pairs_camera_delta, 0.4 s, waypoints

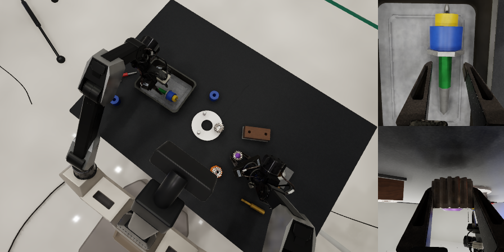R 206 129 809, -30 -38 88, -89 45 -11, 43. L -113 -165 842, 44 47 76, -57 81 -17, 33. Camera 855, 0 -22 -98

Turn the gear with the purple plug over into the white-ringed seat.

R: position x=+14 y=+25 z=-33 rotation rx=-15.7 ry=+15.8 rz=-12.1 grip=-43 | L: position x=+0 y=+0 z=+0 grip=+1
